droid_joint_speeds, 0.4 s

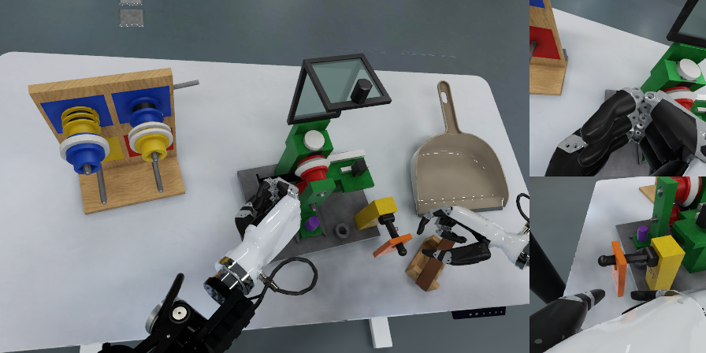R joints -8 -24 89 84 -118 33 20, 302 -236 105, -4 87 -48, 100 1 -8, 29, tips -33 99 196, -38 153 215, -44 110 161, -64 116 153, -85 122 146. L joints -5 16 -41 -99 -136 0 9, 369 72 166, 73 -2 -69, 19 -96 22, 21, tips 40 111 193, 43 168 205, 46 120 151, 68 124 144, 89 128 137. Camera 146 195 762, 39 -19 -90, -7 -98 18

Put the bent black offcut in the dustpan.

[0.00, 0.00, 0.00, 0.00, 0.00, 0.00, 0.00, 0.65, 0.000, 0.000, 0.000, 0.000, 0.000, 0.000, 0.000, 0.000, 0.000, 0.000, 0.000, 0.000, 0.000, 0.000, 0.000, -0.06, -0.16, -0.14, 0.31, 0.07, 0.21, 0.01, 0.73, 0.000, 0.000, 0.000, 0.000, 0.000, 0.000, 0.000, 0.000, 0.000, 0.000, 0.000, 0.000, 0.000, 0.000, 0.000]
